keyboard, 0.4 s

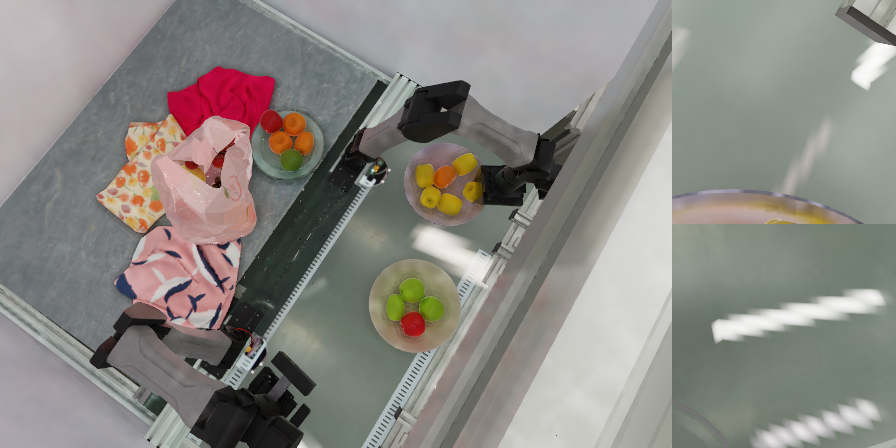R -143 852 -259, 18 97 -18, 75 -26 -61, 74. L 375 984 277, 3 100 -2, -4 -2 -100, 51. Camera 1053, 0 98 19, 100 0 0

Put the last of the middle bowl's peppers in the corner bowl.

L> a1 x8
